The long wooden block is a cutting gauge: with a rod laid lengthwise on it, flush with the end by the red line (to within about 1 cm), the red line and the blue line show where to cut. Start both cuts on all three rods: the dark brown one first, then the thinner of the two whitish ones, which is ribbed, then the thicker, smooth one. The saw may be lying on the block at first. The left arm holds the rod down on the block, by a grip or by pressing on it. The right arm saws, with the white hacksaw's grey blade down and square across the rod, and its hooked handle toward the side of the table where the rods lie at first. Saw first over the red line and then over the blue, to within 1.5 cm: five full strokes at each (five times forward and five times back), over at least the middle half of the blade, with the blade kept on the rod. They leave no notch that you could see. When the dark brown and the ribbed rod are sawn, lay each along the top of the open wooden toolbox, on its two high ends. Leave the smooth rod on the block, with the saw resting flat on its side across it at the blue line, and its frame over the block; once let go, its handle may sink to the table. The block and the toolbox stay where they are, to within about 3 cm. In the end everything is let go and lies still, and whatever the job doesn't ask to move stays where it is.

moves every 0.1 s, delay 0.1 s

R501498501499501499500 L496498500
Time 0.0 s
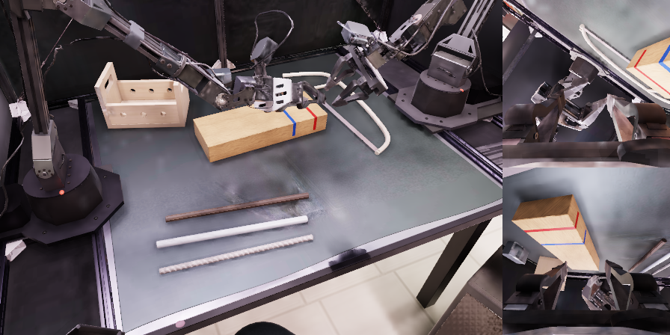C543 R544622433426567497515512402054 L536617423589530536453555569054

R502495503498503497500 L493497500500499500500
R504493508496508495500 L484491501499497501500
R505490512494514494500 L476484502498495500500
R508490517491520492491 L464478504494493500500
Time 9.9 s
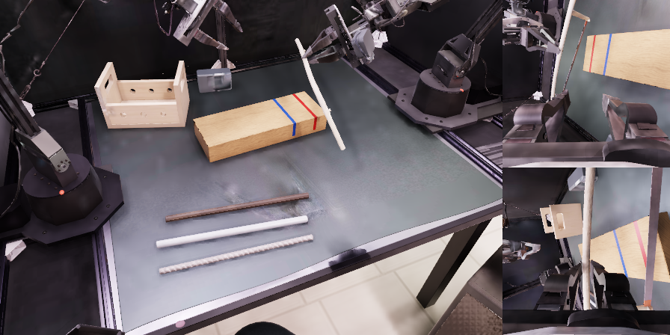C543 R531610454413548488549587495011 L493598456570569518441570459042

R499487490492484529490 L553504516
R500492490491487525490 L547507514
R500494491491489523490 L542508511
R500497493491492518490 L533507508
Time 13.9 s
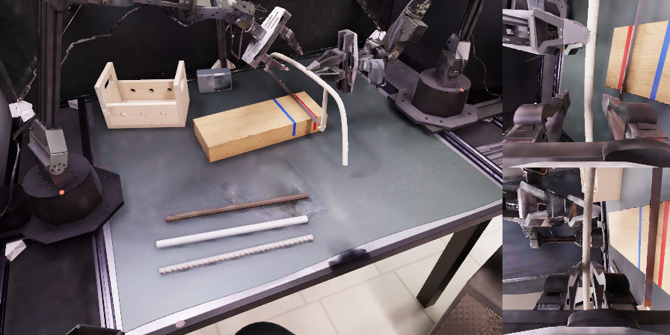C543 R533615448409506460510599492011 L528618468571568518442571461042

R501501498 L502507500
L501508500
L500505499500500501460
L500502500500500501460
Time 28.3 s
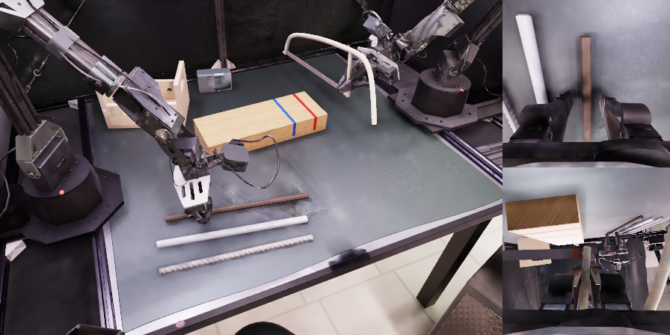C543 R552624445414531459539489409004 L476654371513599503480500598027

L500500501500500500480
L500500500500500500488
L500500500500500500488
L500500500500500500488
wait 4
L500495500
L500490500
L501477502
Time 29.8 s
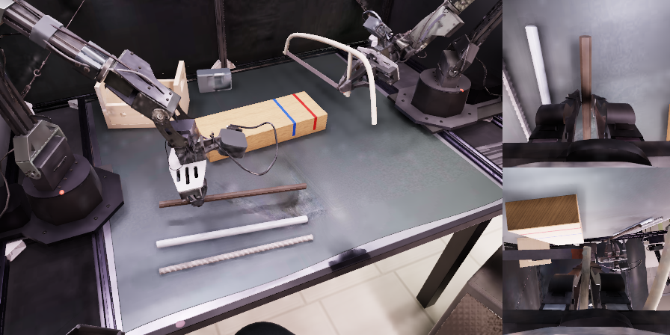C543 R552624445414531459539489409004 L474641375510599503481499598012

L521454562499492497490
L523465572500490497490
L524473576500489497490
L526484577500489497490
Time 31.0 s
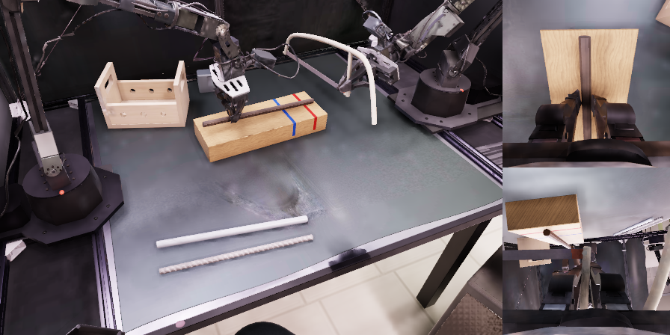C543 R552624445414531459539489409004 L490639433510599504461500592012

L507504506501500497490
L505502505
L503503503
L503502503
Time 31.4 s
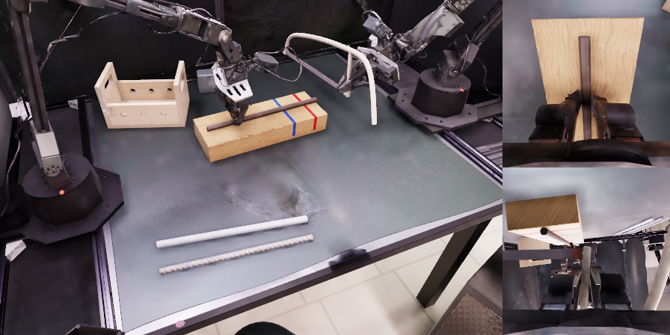C543 R552624445414531459539489409004 L491641434511599505461500592012

L502501503
L501502502
L501501502
L501501503
L501501502
L501501502
L501501502
L501502502
L501502502
L501501502
L501501502
L501501502
L501502502
R496502499 L501502502
R491503497 L501502502
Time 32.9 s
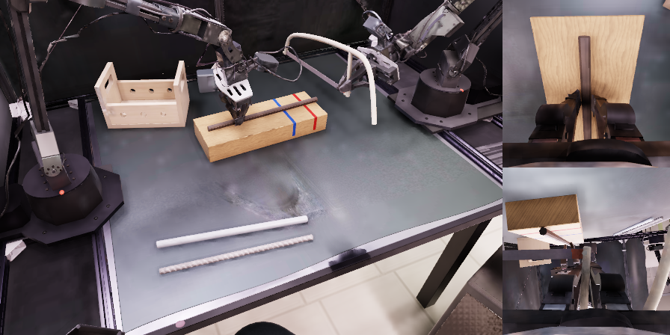C543 R551624445414532459539489409004 L491641434512599505461500592012

R479504490503500501496 L501502502
R469504486504500502496 L501502502
R464507483503500501496 L501502502
R463509485502501500496 L501502502
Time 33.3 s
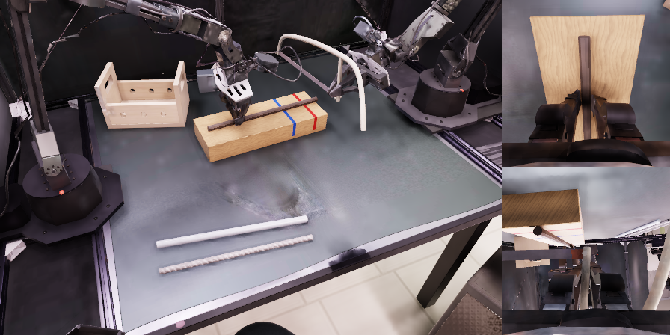C543 R542627440414533460539493408004 L492641434512599505461500592012

R469509488 L501502502
R476509489 L501502502
R485508493 L501501502
R492506496 L500501502
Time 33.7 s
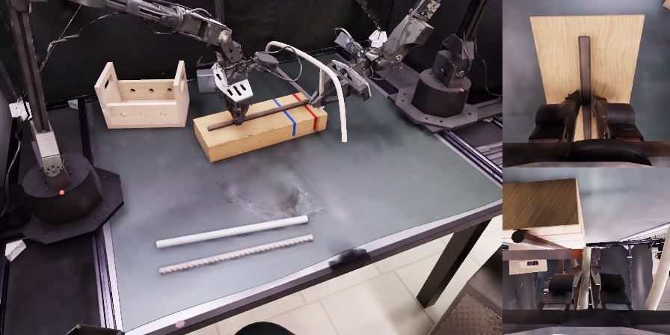C543 R534631437414534462538493408004 L492641434512599505461500592012

R496501498 L501501502
R499500498 L501501502
R505503492499501500496 L501501502
R509504485499502499496 L501501502
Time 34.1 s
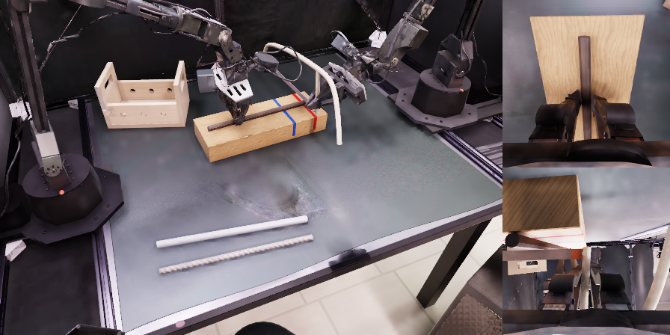C543 R532631437413532463537493407004 L492641434512599505461500592012

R516501465498502499496 L501502502
R523500448 L501501502
R532499429498498499496 L501502502
R536497421497498499496 L501502502
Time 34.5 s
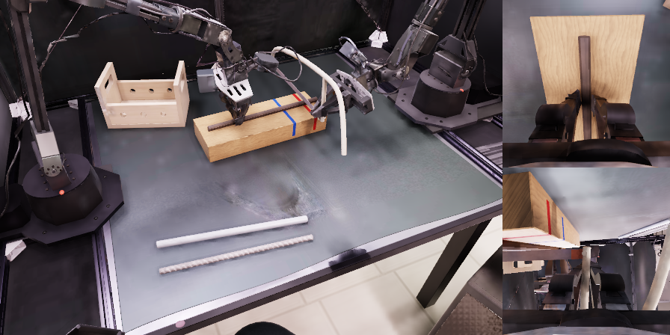C543 R536631425411531465534493406004 L492641434512599505461500592012

R536499424498498499496 L500502502
R534501431499498499496 L501501502
R526504453500499499496 L501502502
R520506470502498499496 L501501502
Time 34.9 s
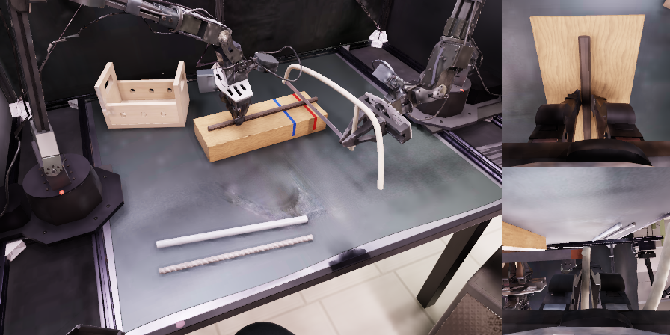C543 R548631399413532462537493408004 L492641434512599505461500592012

R508507496502499499496 L501501502
R501507513503498499496 L501502502
R490505535502497500496 L501501502
R482503552 L501502502
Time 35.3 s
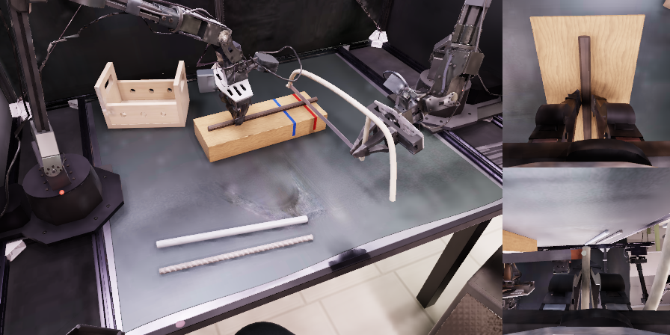C543 R551633396415534460541496409004 L492641434512599505461500592012

R472497567 L501501502
R469494572499500500496 L500502502
R471494571499500501496 L501502502
R474496569 L501502502
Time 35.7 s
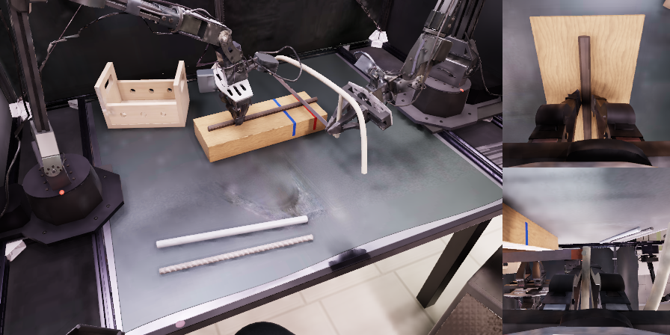C543 R537631421414532460540496409004 L492641434512599505461500592012

R485499552499501499497 L501502501
R492501539499502498497 L501502502
R501502511498502498497 L500502502
R508504493498502498497 L501501502
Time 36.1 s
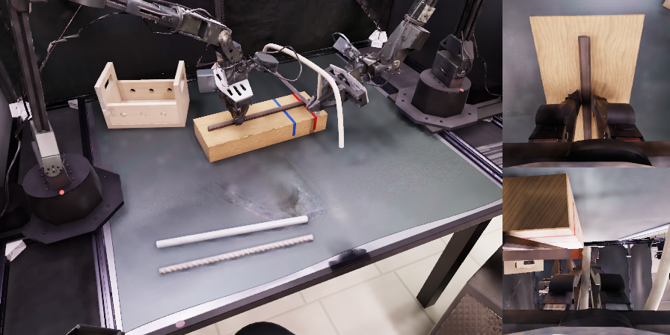C543 R532631435413532462538494408004 L492641434512599505461500592012

R515501470498502499497 L501501502
R523500450498501499497 L500502502
R532499429498498499497 L501501502
R536497420498497499497 L501501502
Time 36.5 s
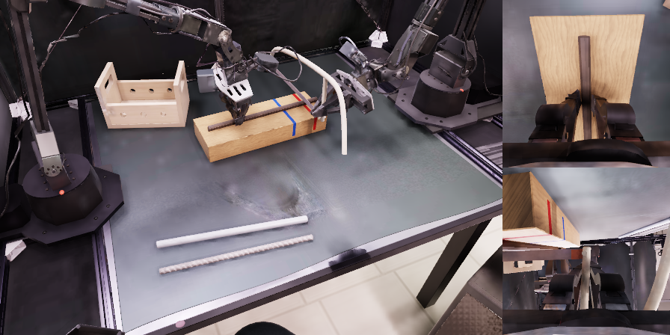C543 R537630421412531465534492406004 L492641434512599505461500592012

R535499424498498499497 L501501502
R533501432499499499497 L501501502
R526504452500499499497 L501501502
R520506469501498499497 L500502502
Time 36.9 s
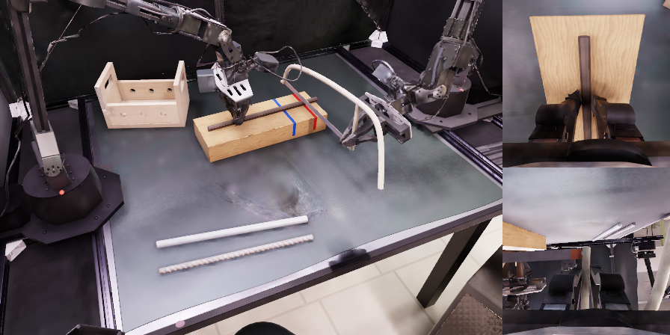C543 R548631399413532462538493408004 L492641434512599505461500592012

R508507496502498499497 L501501502
R500507515503498499497 L500502502
R491505535502498499497 L500502502
R482502552501499499497 L501501502
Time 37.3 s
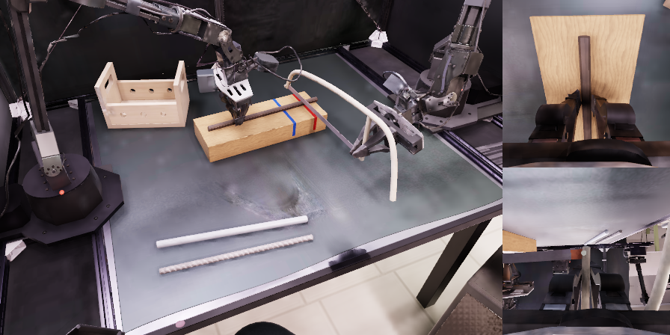C543 R551634397415534460542497409004 L492641434512599505461500592012

R473497566499500500497 L500502502
R469494572499500501497 L501501502
R471495572 L501501502
R473496569499501500497
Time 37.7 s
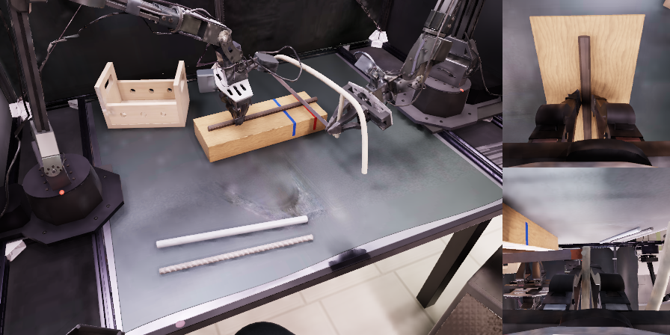C543 R538631420414532460541496409003 L492641434512599505461500592012

R484500552499501499497 L501501502
R491501538499501498497 L501501502
R497501518 L501501502
R501501507 L501501502
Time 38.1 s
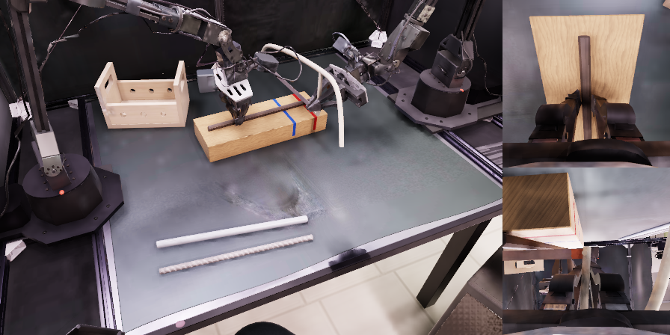C543 R532631436414532461539494408003 L492641434512599505461500592012

R501501502 L501501502
R502501502 L500502502
R501500502 L501501502
R501501502 L500502501
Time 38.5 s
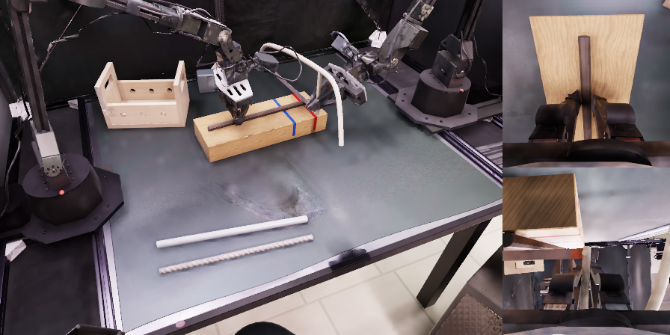C543 R532631436414533461540494408003 L492641434512599505461500592012

R501500502 L501501502
R501500502 L500502501
R501500502 L500502502
R501501502 L501501502
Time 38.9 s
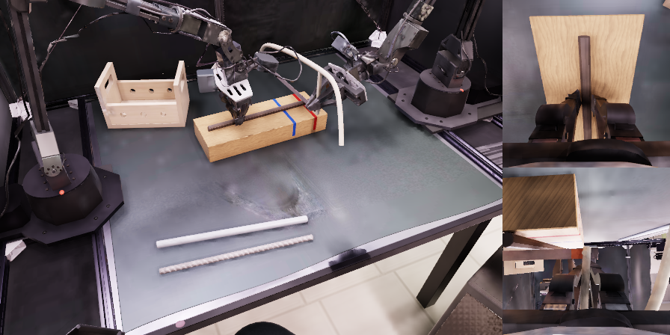C543 R532631436414533461540494408003 L492641434512599505461500592012

L500502502
hold
L500502502
R504503495500503497497 L501501502
R507505488501506493497
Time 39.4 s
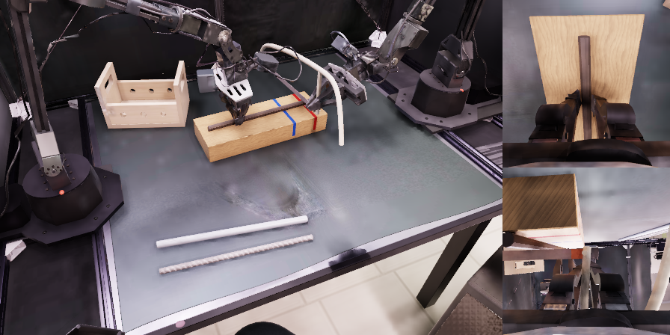C543 R532631436414533462538494408003 L492641434512599505461500592012

R514502465500505494497 L501501502
R521500445498502497497 L500502502
R529498423498497499497 L501501502
R533496414498496500497
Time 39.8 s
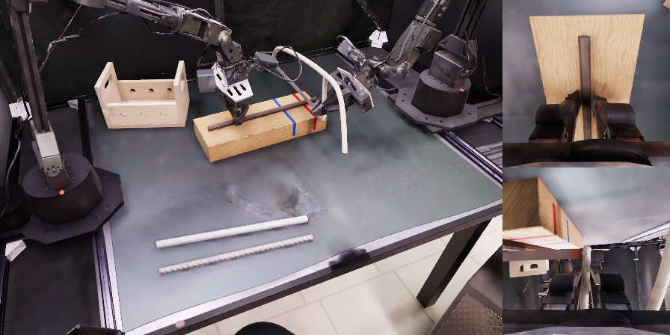C543 R536631427412536469530492405003 L492641434512599505461500592012

R534498417499496500497
R532499423499496500497
R526503445501497500497 L501501502
R520506463502497500497
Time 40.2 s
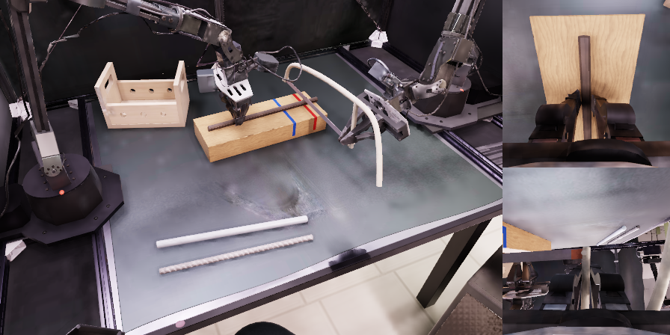C543 R548631401414537466534492406003 L492641434512599505461500592012

R509506488503497500497
R501506506503496500497 L501501502
R491504527503496500497 L501501502
R484503545502496500497 L501501502
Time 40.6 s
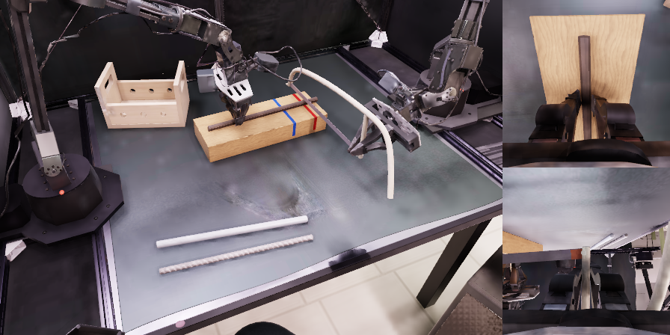C543 R550634399416540464538497408003 L492641434512599505461500592012

R474496558 L500502501
R469493564500498502497 L501501502
R470492564499499502497
R473494561500499502497
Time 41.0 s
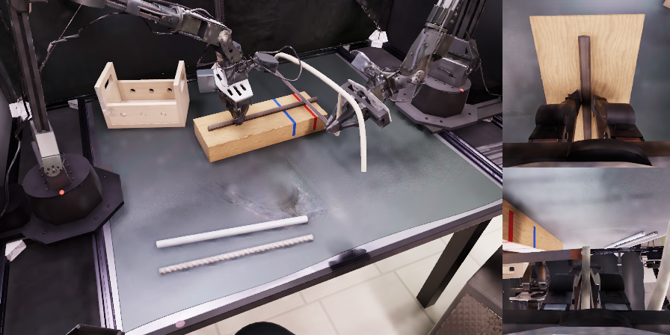C543 R538632423415538464537495407003 L492641434512599505461500592012

R482498544500499501497
R489500532499500499497 L501501502
R498502505498500499497
R505504488498501499497
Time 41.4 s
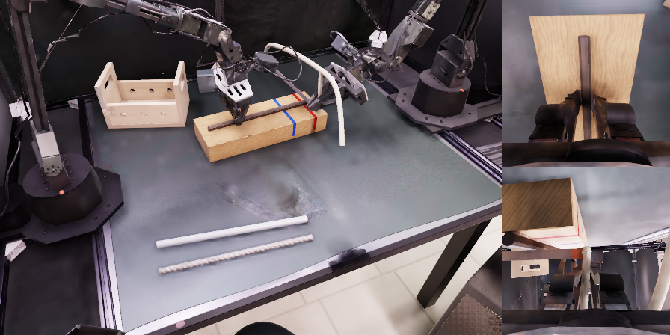C543 R533631437414537466534493406003 L492641434512599505461500592012

R512502465
R520499444498499499497 L500502501
R529498422498496499497
R534497412498496500497
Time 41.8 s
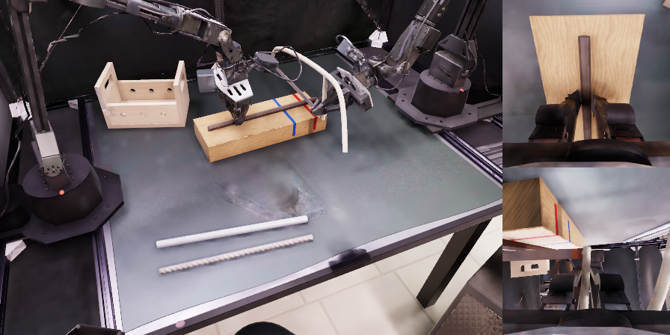C543 R537631424412537469530492405003 L492641434512599505461500592012

R534498416499496500497
R532499423499496500497
R525503446501497499497 L500502502
R520505462502497500497
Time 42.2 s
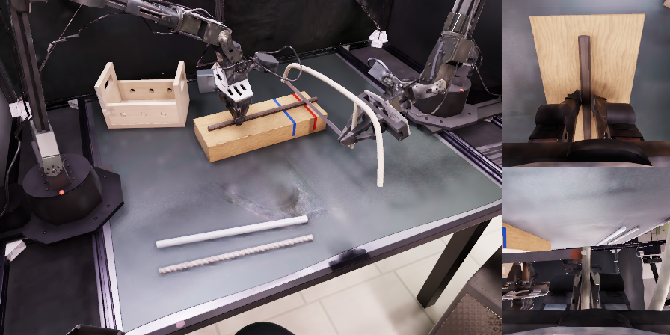C543 R548631401414538466534492406003 L492641434512599505461500592012

R509506488503497500497
R502506505503497501497
R492505527503496500497
R484503545503496500497
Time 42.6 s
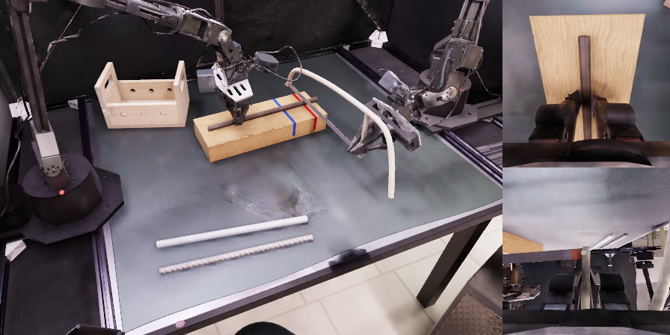C543 R550634399415540464538497407003 L492641434512599505461500592012

R474497559501498501497
R469493565500498502497
R470493563499498502497
R473495561499499502497
